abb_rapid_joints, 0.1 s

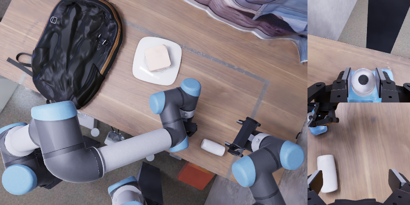R joints -223 -83 102 -97 -74 -127, 484 -420 210, 4 34 -94, 99 -12 -1, 85. L joints -231 -48 82 -102 -130 122, 380 -254 54, -68 -19 -70, -26 96 0, 31. Camera 419 -118 1252, 5 2 -100, 40 -92 0
T_ROB_R: MoveAbsJ [-222.7,-82.6,102.1,-97.2,-73.9,-127.3], vmax, fine, tool0;
T_ROB_R: g_MoveTo 84.9;
T_ROB_L: MoveAbsJ [-230.7,-47.9,82.2,-102.3,-130.4,122.4], vmax, fine, tool0;
T_ROB_L: g_MoveTo 31.3;

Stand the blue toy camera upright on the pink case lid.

T_ROB_R: g_MoveTo 85.0;
T_ROB_L: MoveAbsJ [-230.7,-47.9,81.9,-101.5,-130.3,122.3], vmax, fine, tool0;
T_ROB_L: g_MoveTo 0.4;
